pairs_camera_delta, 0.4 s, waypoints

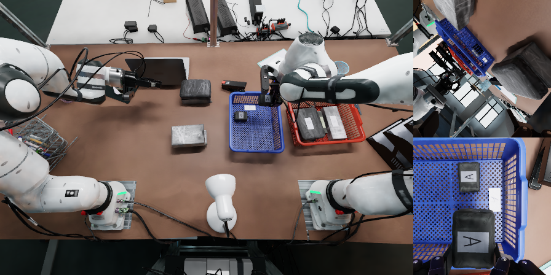R 315 -182 858, -1 32 95, 6 -94 32, 54. L -225 -263 867, 97 10 21, -16 -40 90, 88. Camera 933, -2 -32 -95

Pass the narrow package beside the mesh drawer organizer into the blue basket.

R: position x=+1 y=+18 z=+67 rotation rx=+0.0 ry=+1.3 rz=-1.7 grip=-40 | L: position x=+5 y=+2 z=+11 rotation rx=-34.1 ry=-4.2 rz=-7.1 grip=+1
